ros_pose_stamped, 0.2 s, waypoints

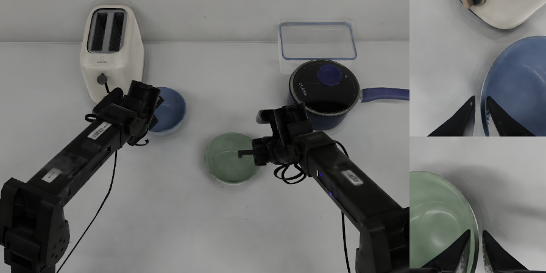R 437 -138 48, 37 35 -86, 20 -93 -29, 11. L 512 152 56, 51 12 -85, 63 -72 28, 11. Camera 14 -25 912, 48 1 -88, 1 -100 -1
right_pose: {position: {x: 0.4368, y: -0.1377, z: 0.0484}, orientation: {x: -0.962, y: -0.068, z: -0.203, w: 0.167}}
right_gripper: {position: 0.0113}
left_pose: {position: {x: 0.5119, y: 0.1518, z: 0.0562}, orientation: {x: 0.888, y: 0.371, z: 0.267, w: 0.045}}
left_gripper: {position: 0.0113}

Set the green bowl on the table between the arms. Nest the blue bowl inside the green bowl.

right_pose: {position: {x: 0.4388, y: -0.1374, z: 0.0548}, orientation: {x: -0.962, y: -0.070, z: -0.208, w: 0.163}}
right_gripper: {position: 0.0000}
left_pose: {position: {x: 0.5132, y: 0.1508, z: 0.0614}, orientation: {x: 0.889, y: 0.368, z: 0.267, w: 0.049}}
left_gripper: {position: 0.0000}
